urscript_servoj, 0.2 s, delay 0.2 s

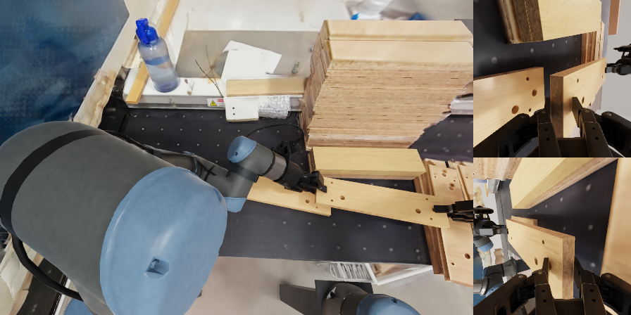R joints -141 -113 -106 -97 130 -60, 276 -580 97, 14 83 -53, -8 -53 -85, 33. L joints -115 -117 -126 -4 36 -28, 331 -237 95, -13 -83 -54, -9 -53 84, 31. Camera 78 4 742, 48 4 -87, 5 -100 -1
servoj([-2.4540, -1.9780, -1.8506, -1.6945, 2.2668, -1.0469]) # right
rq_move(159) # right
servoj([-2.0024, -2.0446, -2.1914, -0.0746, 0.6267, -0.4950]) # left
rq_move(165) # left

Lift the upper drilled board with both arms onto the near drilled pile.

servoj([-2.4905, -2.0273, -1.7718, -1.7508, 2.2394, -1.0805]) # right
rq_move(255) # right
servoj([-2.0613, -2.0850, -2.1383, -0.0202, 0.6488, -0.5815]) # left
rq_move(255) # left
